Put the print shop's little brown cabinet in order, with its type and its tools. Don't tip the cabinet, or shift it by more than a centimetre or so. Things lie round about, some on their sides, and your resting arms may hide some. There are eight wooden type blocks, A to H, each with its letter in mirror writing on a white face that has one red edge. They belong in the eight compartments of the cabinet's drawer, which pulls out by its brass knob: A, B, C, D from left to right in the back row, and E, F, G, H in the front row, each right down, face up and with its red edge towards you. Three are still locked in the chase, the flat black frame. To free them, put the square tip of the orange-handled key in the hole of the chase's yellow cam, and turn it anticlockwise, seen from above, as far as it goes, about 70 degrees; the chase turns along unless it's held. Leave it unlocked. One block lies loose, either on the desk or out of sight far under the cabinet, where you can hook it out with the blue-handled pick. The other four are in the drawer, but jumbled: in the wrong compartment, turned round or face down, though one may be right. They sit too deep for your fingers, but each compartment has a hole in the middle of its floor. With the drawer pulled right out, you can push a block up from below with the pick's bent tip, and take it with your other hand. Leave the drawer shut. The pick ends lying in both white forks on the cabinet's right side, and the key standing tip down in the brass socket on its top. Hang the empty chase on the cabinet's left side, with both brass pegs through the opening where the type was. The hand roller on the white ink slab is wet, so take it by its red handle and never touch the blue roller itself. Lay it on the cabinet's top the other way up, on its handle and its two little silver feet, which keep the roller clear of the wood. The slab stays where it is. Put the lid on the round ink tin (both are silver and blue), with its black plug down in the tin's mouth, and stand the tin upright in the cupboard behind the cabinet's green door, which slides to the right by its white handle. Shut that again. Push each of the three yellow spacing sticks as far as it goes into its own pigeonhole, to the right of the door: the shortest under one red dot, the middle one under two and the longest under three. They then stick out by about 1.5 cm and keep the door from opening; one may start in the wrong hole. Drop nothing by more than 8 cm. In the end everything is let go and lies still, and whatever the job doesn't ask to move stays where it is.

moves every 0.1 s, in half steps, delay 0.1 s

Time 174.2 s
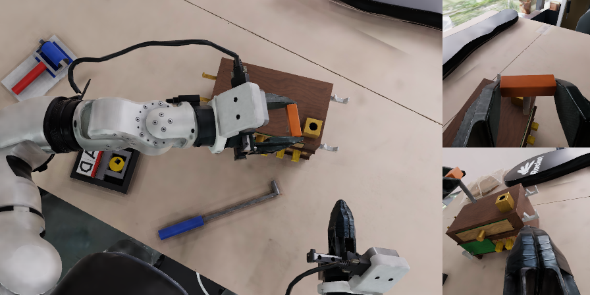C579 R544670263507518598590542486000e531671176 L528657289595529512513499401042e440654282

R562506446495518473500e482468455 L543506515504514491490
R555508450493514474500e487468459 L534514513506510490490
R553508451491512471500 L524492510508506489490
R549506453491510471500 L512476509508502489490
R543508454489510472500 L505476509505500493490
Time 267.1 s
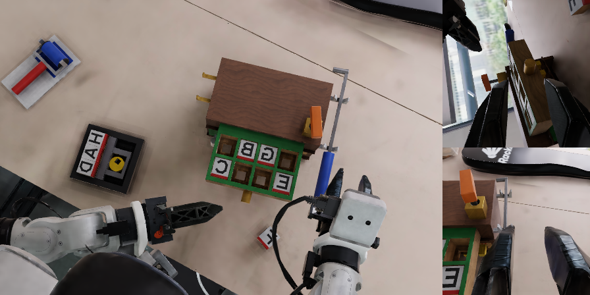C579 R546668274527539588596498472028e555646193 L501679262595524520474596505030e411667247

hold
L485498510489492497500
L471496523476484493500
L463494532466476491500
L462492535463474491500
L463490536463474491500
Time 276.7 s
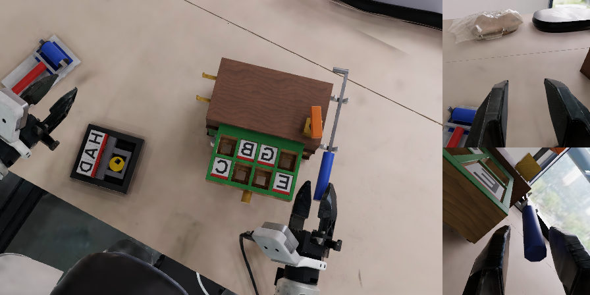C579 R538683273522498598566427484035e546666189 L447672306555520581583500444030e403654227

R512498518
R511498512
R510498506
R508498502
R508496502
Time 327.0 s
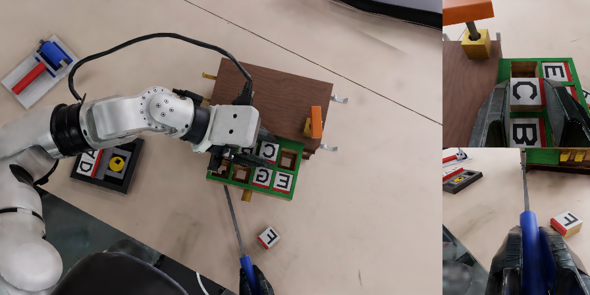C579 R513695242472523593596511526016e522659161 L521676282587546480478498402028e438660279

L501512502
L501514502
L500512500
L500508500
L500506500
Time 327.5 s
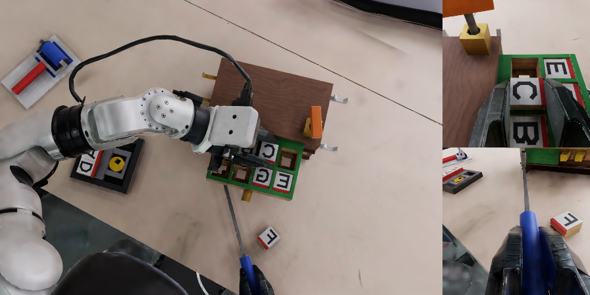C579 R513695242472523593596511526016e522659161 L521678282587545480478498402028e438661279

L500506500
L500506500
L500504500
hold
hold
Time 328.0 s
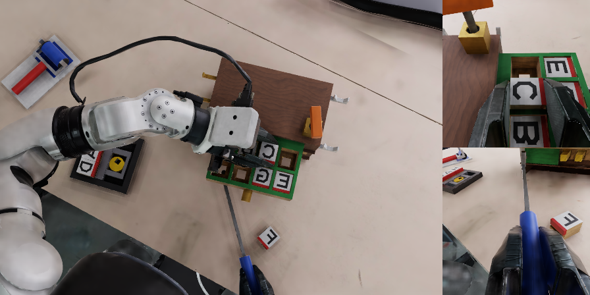C579 R513695242472523593596511526016e522659161 L521678282587546480478499402028e438661279

hold
L500500500500500500514
L500500500500500500509
L500500500500500500507
hold
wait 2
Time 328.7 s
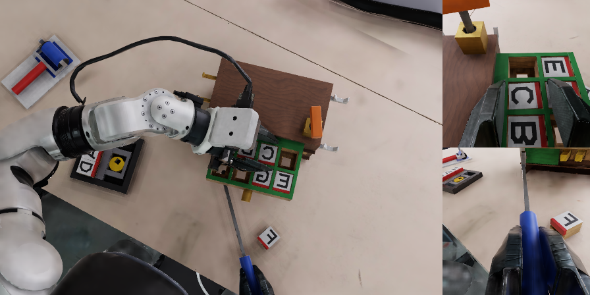C579 R513695242472523593596511526016e522659161 L521678281586546479477498403036e438661279

L499492503
L496484502
R521500497 L492470502
R542500493 L489456504
R554502491 L482436496500502500500
R557500492502502499490 L474422487
R549500494 L473426485
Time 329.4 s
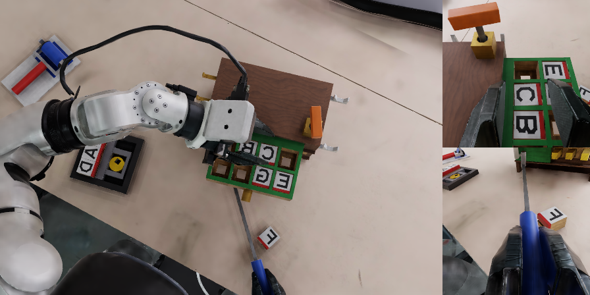C579 R519696240471524593596511527016e525658162 L518672283586548482479500402035e437658280

R553500494 L493458463499504503500
R560500492 L513486445500504504500
R561500491 L529520445500504504500
R555500493 L532538462
R545500496 L530546476
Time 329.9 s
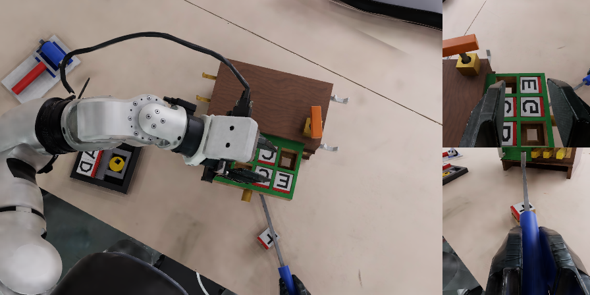C579 R529696238470524593595511528016e528657163 L519667275585549481478499402035e440656281

R538500498 L525540487
R530498497 L512522493
R526498497 L505510497
R519496501
R514494501
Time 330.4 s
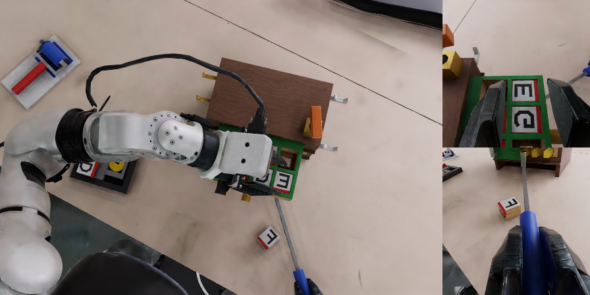C579 R533696237471523593596511527016e530657164 L523673273584550481478499402035e443660280

R511492503
R511490503 L500500496
R510490501
R510490501
R510488501
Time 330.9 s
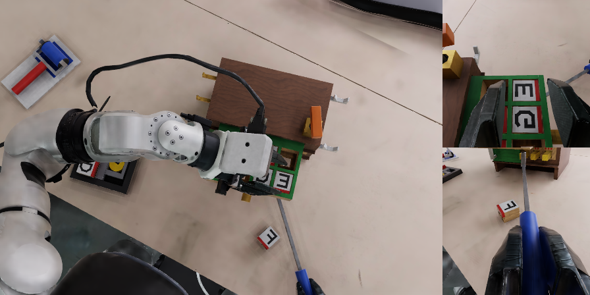C579 R534695237471523593596511527016e530656164 L523673273584550481478499402035e443660280

R510488501
R510484501
R511482503
R509484504
R509484504
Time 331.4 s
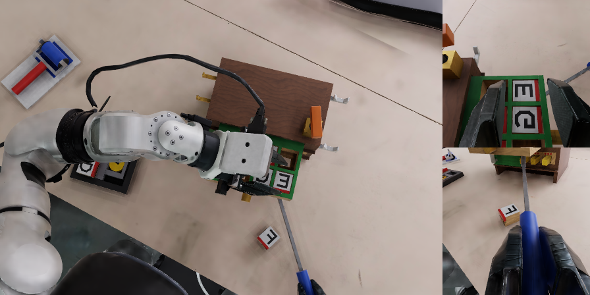C579 R534692237471523593596511527016e531654163 L523673273584550481478499402035e443660280

R508484502
R510484501
R511488503
R509492504
R508496502
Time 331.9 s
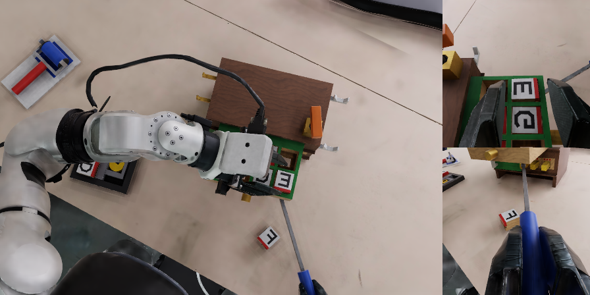C579 R534690237471523593596511527016e532652162 L523673272585550481478500402035e443660280

R508498502
R508498502
R508498502
R508498502
R507498501
R504500500
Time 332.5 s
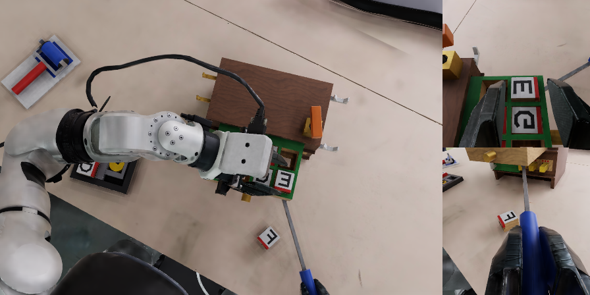C579 R535690237472523593596511527016e532652162 L523673272585550481478499402035e443660280

hold
hold
hold
hold
L500500500501500502513
L500500500501502502513
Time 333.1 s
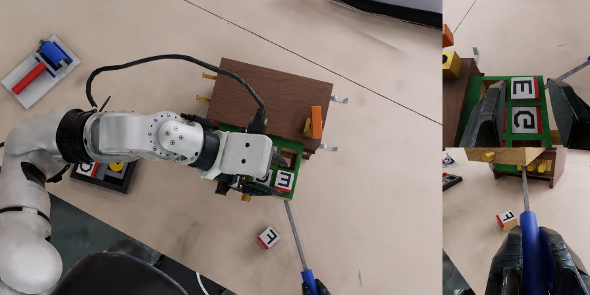C579 R535690237472523593596511526016e532652162 L523673272585550481478499402040e443660280

L500500500501502502508
hold
L500498504
L500498504
L500500504
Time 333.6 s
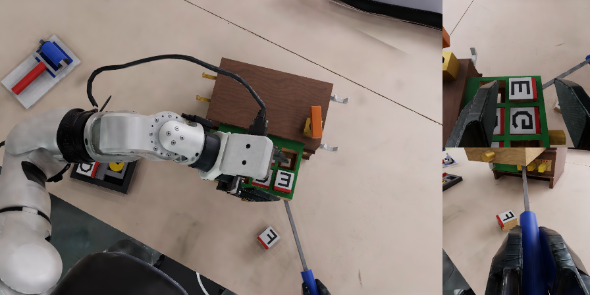C579 R535690237472523593596511526016e532652162 L523673272584550480477500403048e443660280

L505510502
L510518501
L512522498
L509516495
L506514494
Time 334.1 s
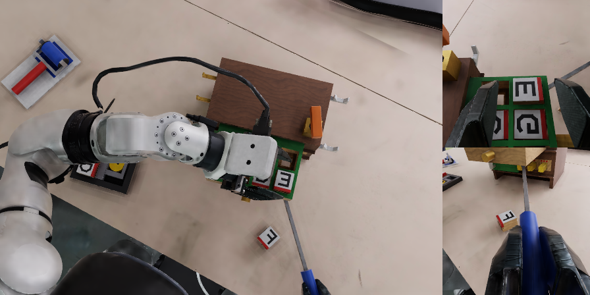C579 R535690237472523593596511526016e532652162 L525675273584551481477500403048e444661280

L508514493
L509516495
L509516495
L509516495
L506510494
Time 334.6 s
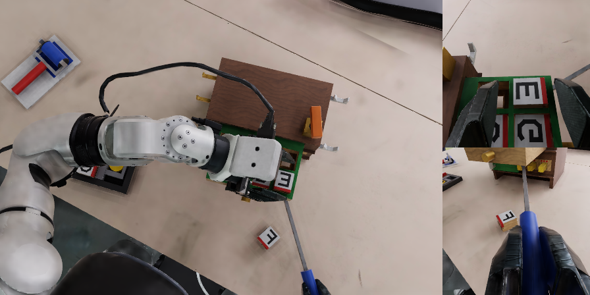C579 R535690237472523593596511526016e532652162 L526678272584551481478500403048e445662279

L503506494
L502502495
L501502493
L500502496
L500502496
L500500496
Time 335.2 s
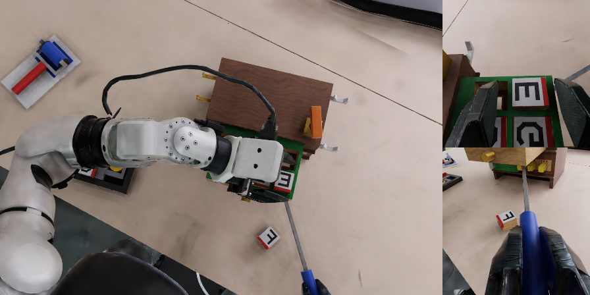C579 R535690237472523593596511526016e532652162 L527679272584551481478500403048e445663279

hold
hold
hold
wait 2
L500500500500500500460
L500500500500500500460
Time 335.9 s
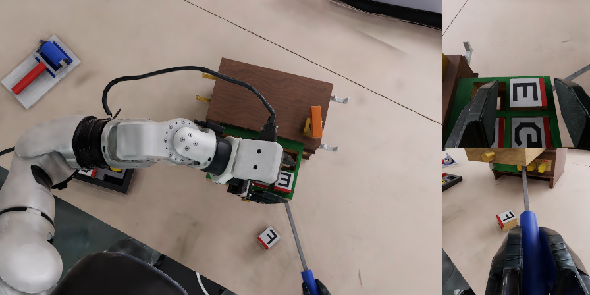C579 R535690237472523593596511526016e532652162 L527679272584550480477500403042e445663279

L500502500500500500465
L498502501500500500474
L500502500500500500474
L501500502500500500474
L499492503
L501482502
L501472502
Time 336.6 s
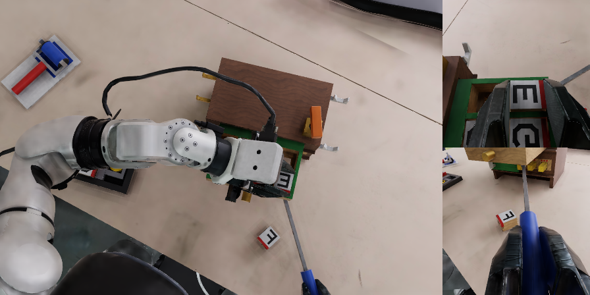C579 R535690237472523593596511526016e532652162 L527679272584551480477500403028e445663279

L500466500
L498458501
L496454502
R500506500 L473450508
R500512500 L446452514497502495490
